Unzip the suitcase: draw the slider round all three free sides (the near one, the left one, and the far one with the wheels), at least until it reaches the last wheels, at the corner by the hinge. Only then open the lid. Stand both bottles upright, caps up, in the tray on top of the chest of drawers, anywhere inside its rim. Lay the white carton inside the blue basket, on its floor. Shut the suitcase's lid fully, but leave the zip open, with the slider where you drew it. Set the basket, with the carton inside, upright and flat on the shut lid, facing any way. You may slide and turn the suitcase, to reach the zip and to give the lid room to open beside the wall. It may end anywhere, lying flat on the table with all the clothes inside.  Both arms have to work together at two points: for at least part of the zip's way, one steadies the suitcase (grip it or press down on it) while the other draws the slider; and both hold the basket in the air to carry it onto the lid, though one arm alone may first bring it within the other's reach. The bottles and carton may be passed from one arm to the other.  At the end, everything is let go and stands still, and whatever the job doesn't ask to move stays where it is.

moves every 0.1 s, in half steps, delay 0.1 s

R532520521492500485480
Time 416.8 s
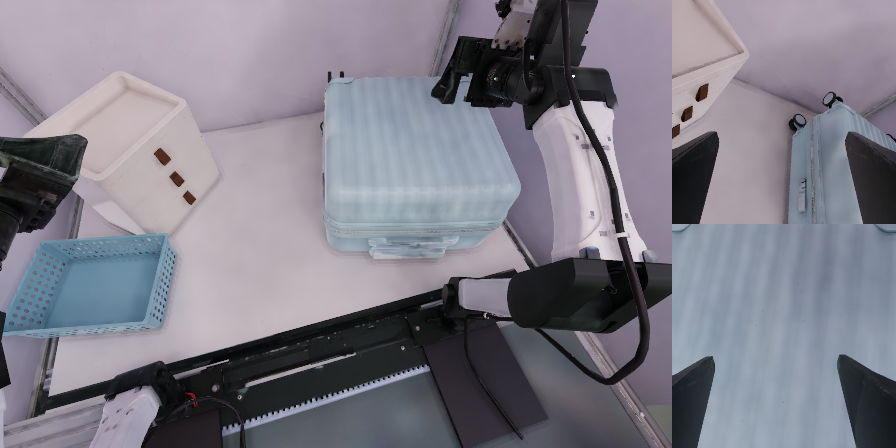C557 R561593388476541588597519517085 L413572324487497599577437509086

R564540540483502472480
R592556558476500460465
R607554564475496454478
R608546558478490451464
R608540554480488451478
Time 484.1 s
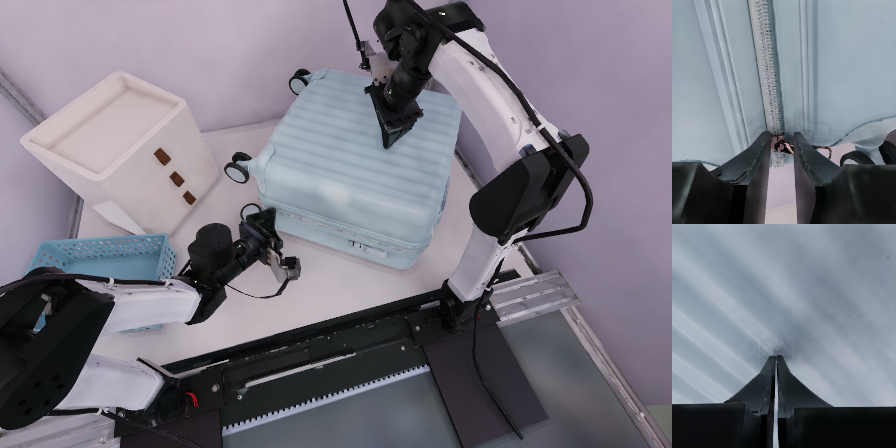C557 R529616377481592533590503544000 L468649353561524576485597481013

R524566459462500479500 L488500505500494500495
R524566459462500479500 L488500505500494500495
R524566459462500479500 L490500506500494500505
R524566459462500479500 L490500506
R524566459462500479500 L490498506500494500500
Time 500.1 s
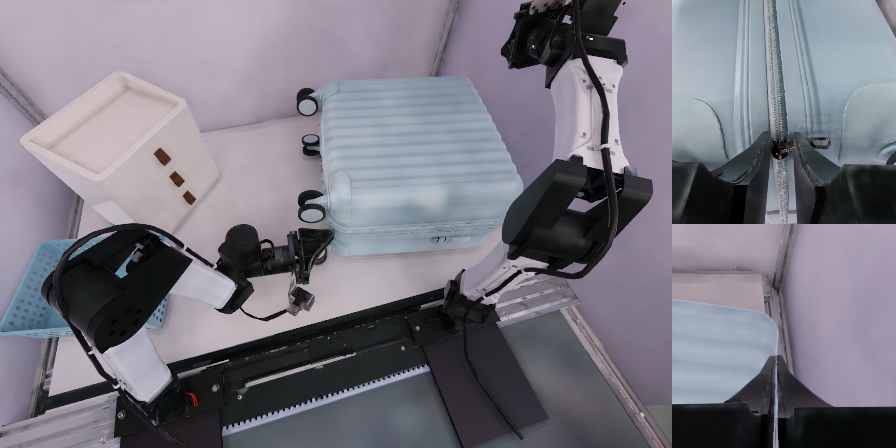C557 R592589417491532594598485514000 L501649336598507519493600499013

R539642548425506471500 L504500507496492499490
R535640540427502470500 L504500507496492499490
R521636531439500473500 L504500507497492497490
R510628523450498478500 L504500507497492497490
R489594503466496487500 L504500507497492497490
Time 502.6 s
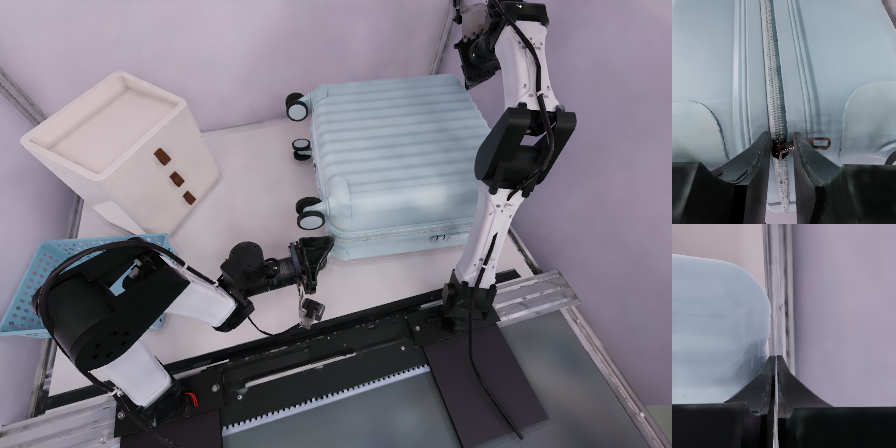C557 R587620432504574567594475522000 L502649333594509532491600500013

R493510517 L502500486
R493510517 L502500486
R493510517 L502500486
R493510517 L502500486499504498490
R493510517 L502500486499506498490
R492508514 L502500486499506498490
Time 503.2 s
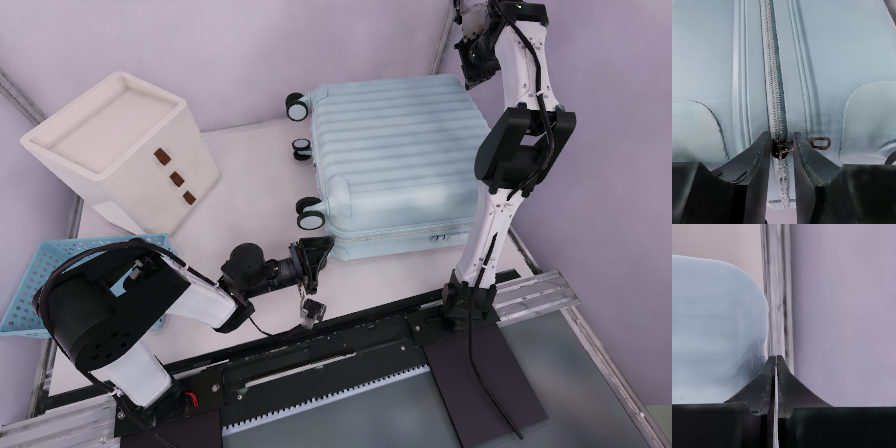C557 R587620433505574567594474522000 L502649333594509534491600500013

R492504512 L502500486499506498490
R494498509 L504500486499506498490
R494496507 L504500485499506498490
R494496507 L502500486499506498490
R494496507 L502500486499506498490
R494498507 L502500486499506498490
R494496507 L502500486499506498490
R495498505 L502500486499506498490
R495498505 L502500486499506498490
R495500505 L502500486499506498490
R495500505 L502500486499506498490
R495500505 L504500486499506498490
R495500505 L504500486499506498490
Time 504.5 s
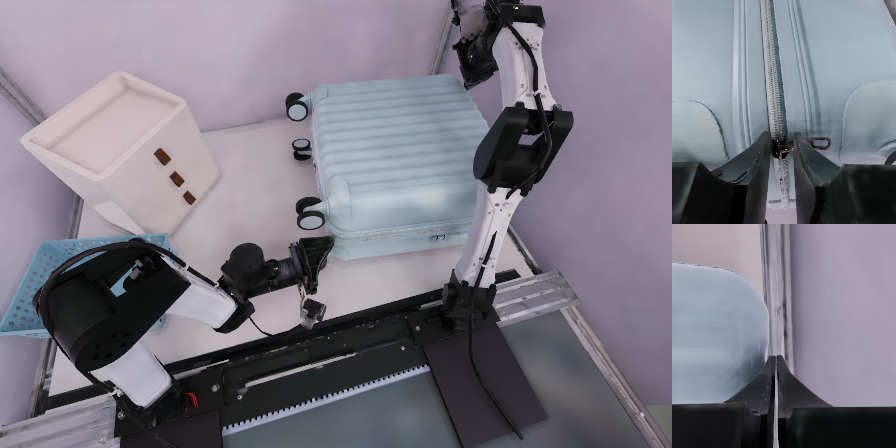C557 R587621434505574567594474522000 L502649333594509534491600500013

R495500503 L502500486499506498490
L502500486499506498490
L502500486499506498490
L504500486499506498490
L502500486499506498490
L488500507506504500505
L472502528515504504500
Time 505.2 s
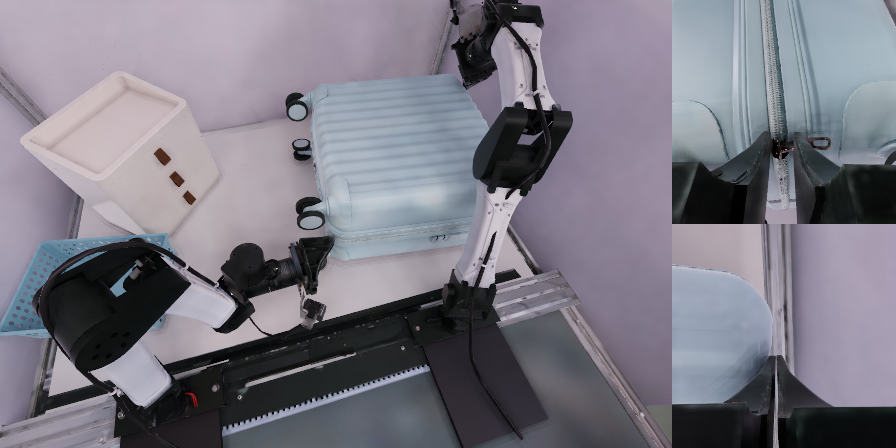C557 R586621434505574567594474522000 L502649333594509534491600500013

L462500541516498502500
L454500554514490502500
L456498563512484501500
L454496570510478501500
L456496579511478499500
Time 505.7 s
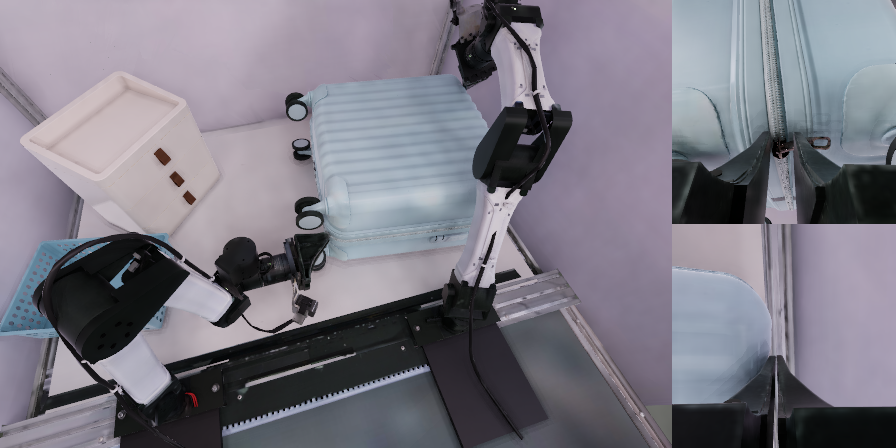C557 R586621434505574567594474522000 L499649335595508530491600503013

L460496587511480499500
L462494595509480498500
L465494598507482498500
L468496601505484497500
L471496606502488499500
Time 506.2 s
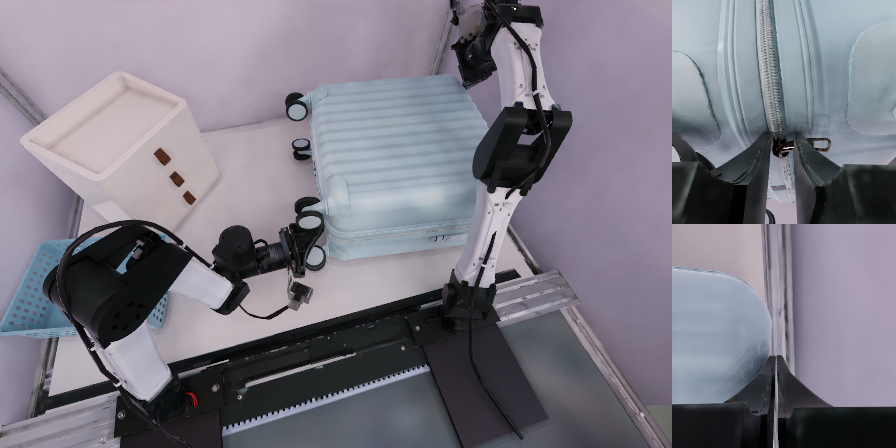C557 R586621434505574567594474522000 L496649343595506531492600505013

L470496612502488499500
L469496616501490498500
L468496618501490498500
L468496618501488498500
L466496617501488498500
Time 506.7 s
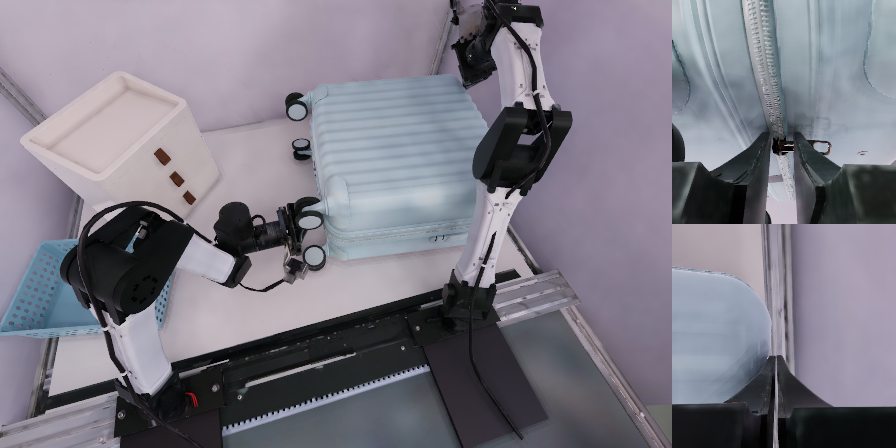C557 R586621434505574567594474522000 L493649356596505529493600505013

L466496617499488498500
L466496619499488498500
L465496621499486498500
L465498621499486498500
L465498621499486498500
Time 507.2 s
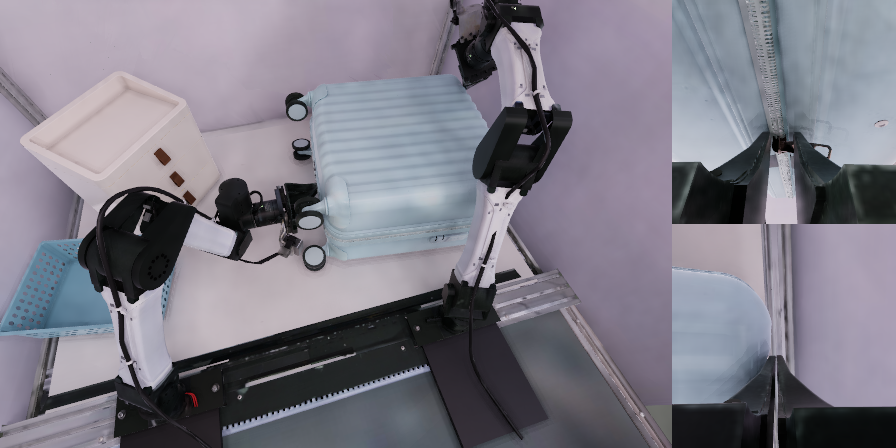C557 R586621434505574567594474522000 L491649370596504526494600505013

L465498621498484499500
L465498621496484499500
L465498621496482499500
L465500621497482497500
L463500621497482497500
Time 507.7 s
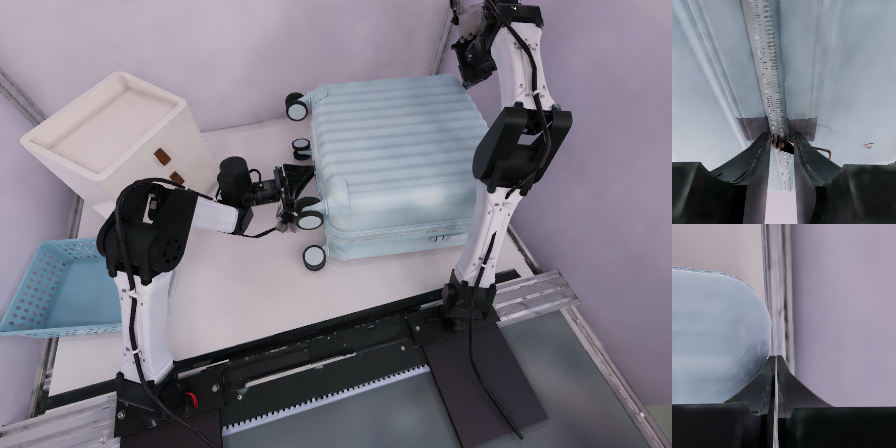C557 R586621434505574567594474522000 L489649385597503524496600504013

L463500621497482497500
L463500621496480499500
L464500619494480498500
L462502618494478498500
L462502616494478498500
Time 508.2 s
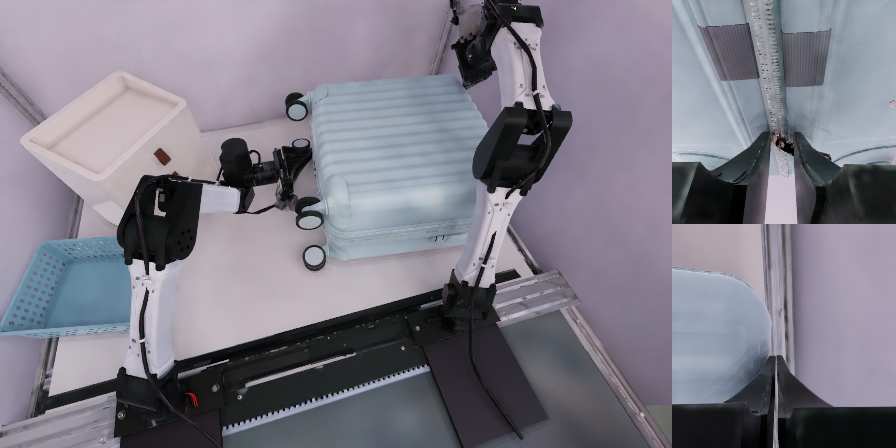C557 R586621434505574567594474522000 L487649400597502524497600503013

L460502616494476498500
L459504613495474496500
L456504610495472496500
L454504608495468496500
L454504601495466496500
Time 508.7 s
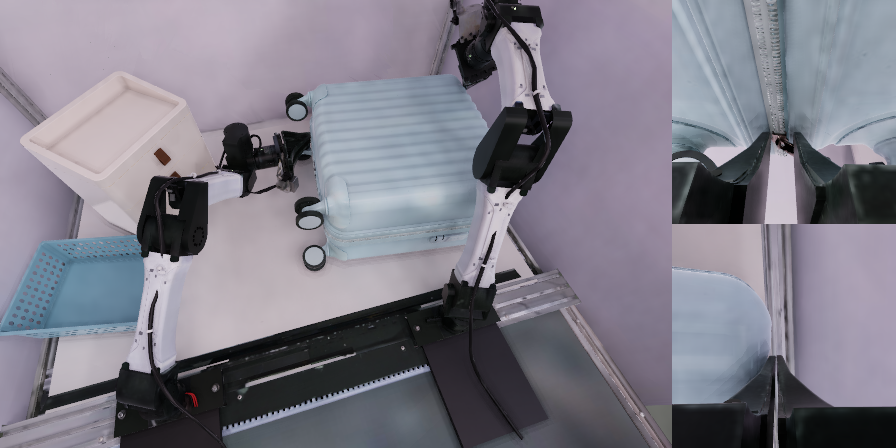C557 R586621434505574567594474522000 L486649415596501527498600503013

L453504597495464496500
L460506587495466496500
L466506580495470496500
L472506571495472496500
L476508564494474498500
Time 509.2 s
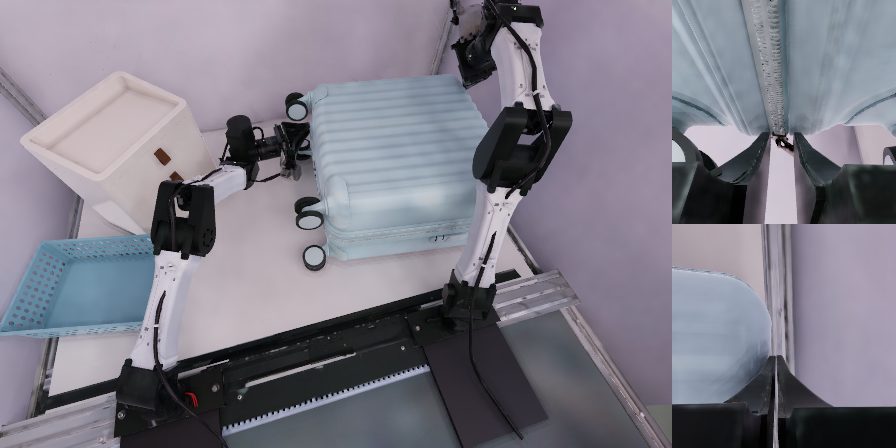C557 R586621434505574567594474522000 L485649424595500532500600502013

L478508558494474498500
L482508551492476498500
L485508548495476496500
L490508545495478496500
L495508542495478496500
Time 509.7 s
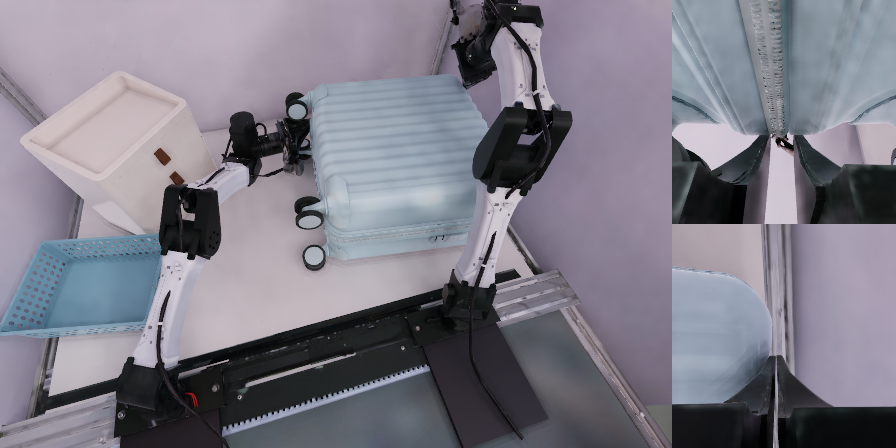C557 R586621434505574567594474522000 L486649428594500533500600501013

L491508539494478498500
L488510536494478498500
L484510537494476498500
L484510537494476498500
L484510537494476498500
L484510537494476498500
L484510537494476498500
L484508537494476498500
R496460491511500507500 L487504519498488499490
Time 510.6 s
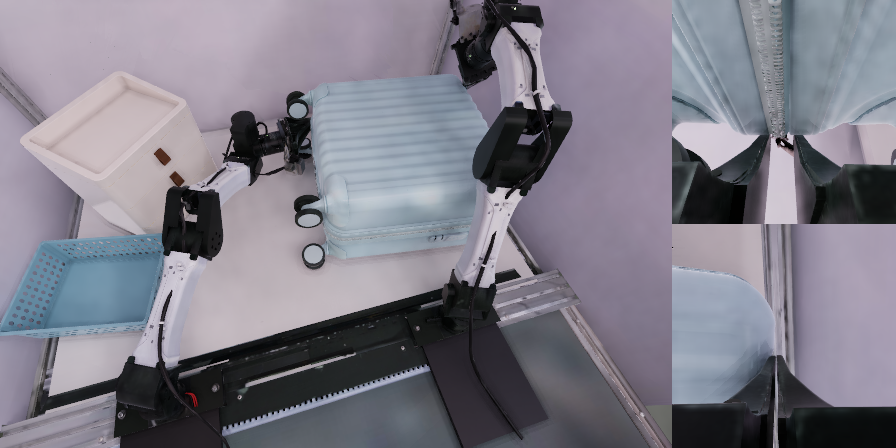C557 R586621434505574567594474522000 L487649429594499533500600501013

R491420479520500512500 L492500500500498500490
R485396463534500520500 L492500500500498500514
R482372443546498523500 L498502499500498500509
R479362424557498526500 L498502501498498501507
R479358426563496527500 L498494501
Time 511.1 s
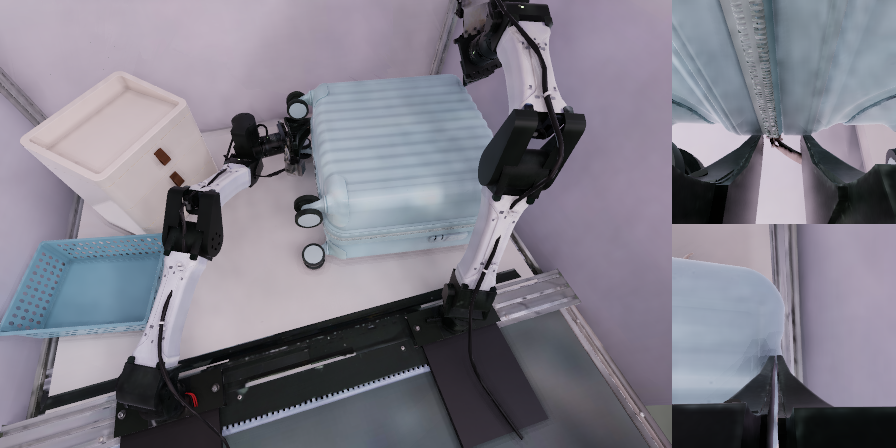C557 R583613429501568573595477520000 L487650428594499534501600502022

R482358431571494530500 L476494496
R480360437575492531500 L455496490
R476362435577490529500 L436496485
R473354432580488526500 L419494484
R471352424585486523500 L423498464488502499500
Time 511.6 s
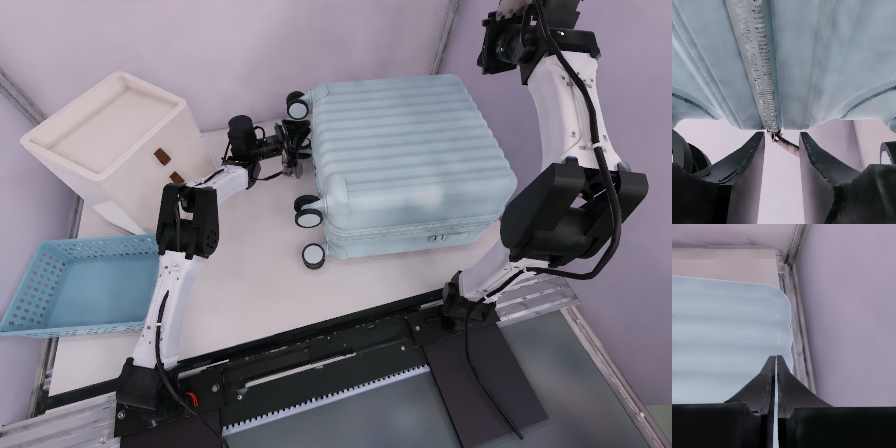C557 R580590413492534594598485514000 L484650426594499534500600502021

R471356417585484521500 L437494441480504497500
R470368411584482519500 L465482416461508491500
R471372409583480514500 L486466405450514486500
R471378407582480512500 L496454401438514483500
R474384404580480509500 L496456401428514483500
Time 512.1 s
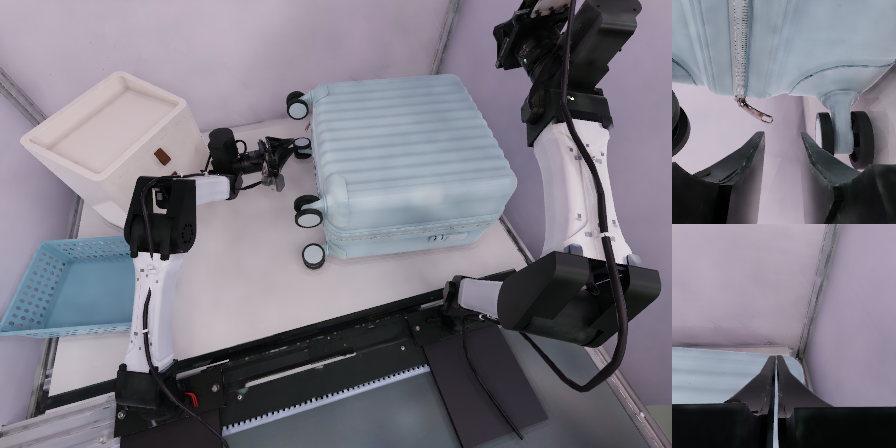C557 R575567397484485598598490514000 L474655413595505532502598479021

R473388400579480507500 L494458386422510483509
R474394396578480504500 L491458373416508481509
R482426422555486503500 L488454360416506481518
R488458451533490501500 L489450356420504482512
R496488478513494499500 L489452356420502482520
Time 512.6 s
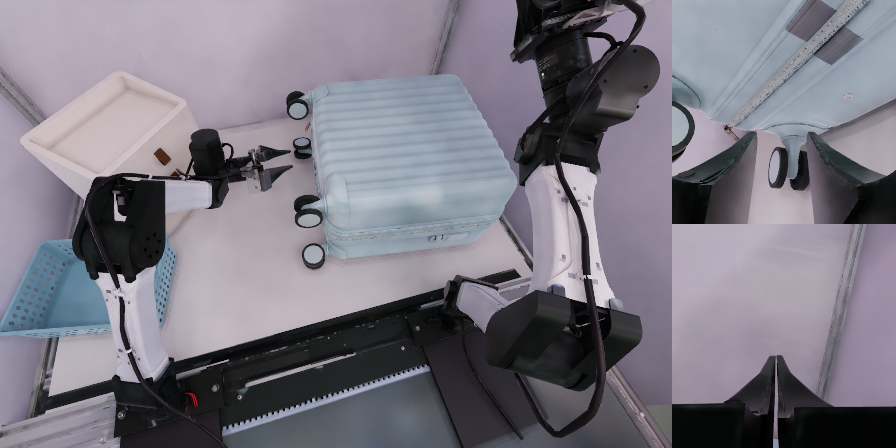C557 R571547380476444579597485519000 L474645390597507525510581442036

R503514497 L490462354416502481513
R507524506495498503500 L490470352412502482520
R508528508493500502500 L493478351408504481512
R509532511491500504500 L495478351410504482519
R509534513489500503500 L499476351412504482512
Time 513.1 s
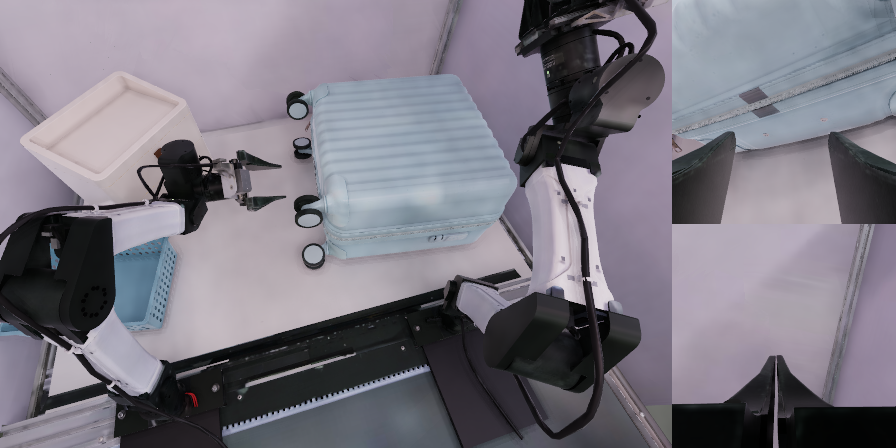C557 R569543377474438574597483520000 L472634363597507522516549414064

R511536513489500503500 L524474359412496482519
R511534513489500503500 L548472370412488482512
R511534513489500503500 L544488415430488489509
R510536515489502503500 L529504460448490494500
R511534513489502503500 L502520501463488498500
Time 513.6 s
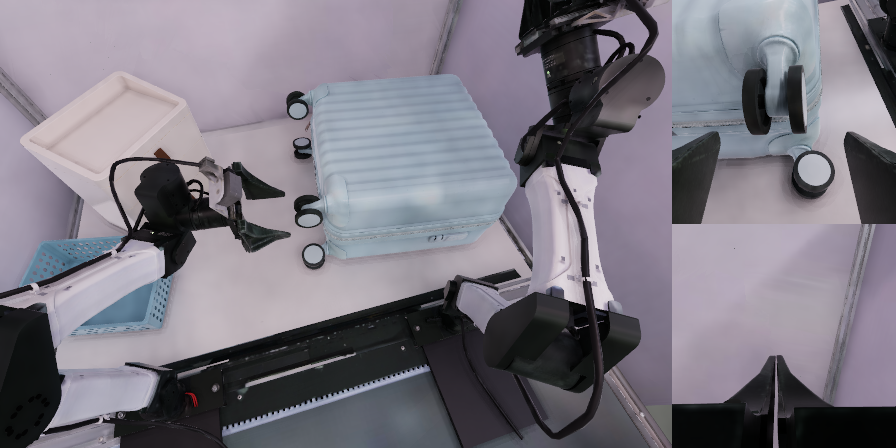C557 R569543377474438574597483520000 L479625338598505519519513403084

R511534513489502503500 L492534514471488500500
R513536514489502503500 L492532512477492502500
R513536514489502503500 L493530511481494503500
R511536513489502503500 L493530511483494502500
R511534513489502503500 L493528511485496502500
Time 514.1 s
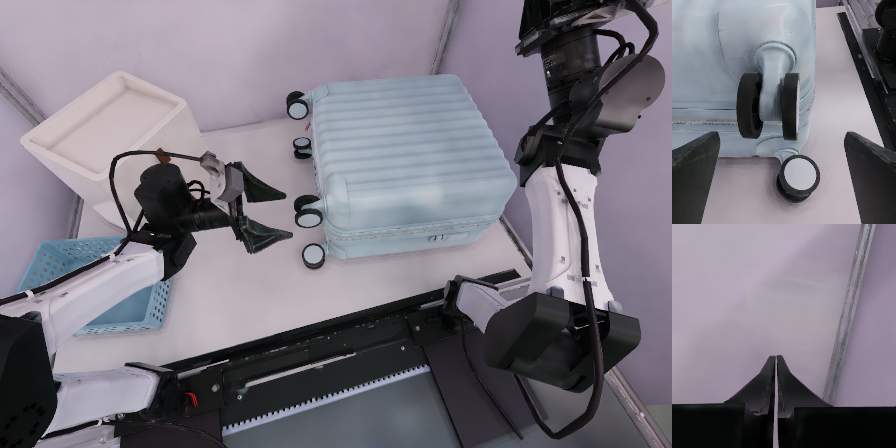C557 R569543377474438574597483520000 L479625338597505522522505403084

R511536513489502503500 L493528511485496502500
R513536514489502503500 L493528511487496503500
R513536514489502503500 L493528511487496503500
R511534513489502503500 L493528511487496503500
R511534513489502503500 L493528511487496503500
R511536513489502503500 L493528511487496503500
R513536514489502503500 L493524511487496503500
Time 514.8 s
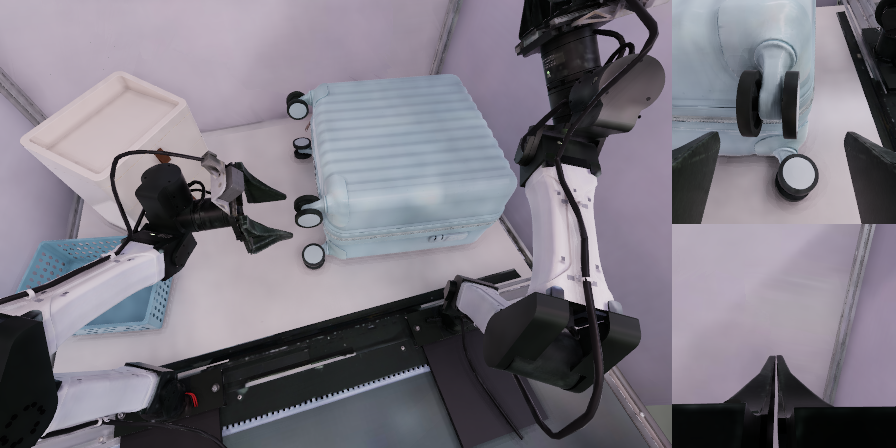C557 R569543377474438574597483520000 L479626338597506522522503403084

R513534514489502503500 L494516507491496502500
R511534513489502503500 L497506503
R511534513489502503500
R511536513489502503500
R513534514489502503500
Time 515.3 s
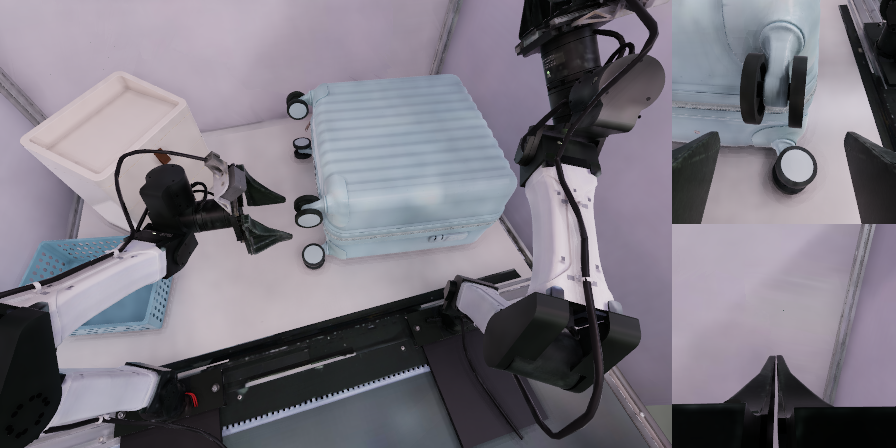C557 R569543377474438574597483520000 L478628339597508523524499403084

R511534513489502503500
R511534513489502503500
R511534513489502503500
R513534514489502503500
R513536514489502503500
R511532513489502503500
R508528510491500502500
R508526510491500502500
R508526510491500502500
